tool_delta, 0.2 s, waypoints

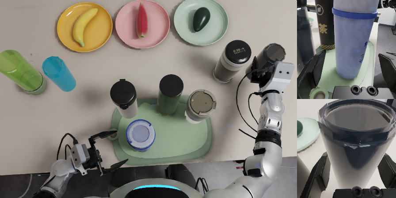R 370 837 359, 10 23 97, 99 3 -11, 62. L -83 828 90, 93 0 38, 38 0 -93, 82. Camera 939, 0 96 27, 100 0 0

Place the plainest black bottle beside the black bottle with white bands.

R497497506500501497459 L500500500500500500501
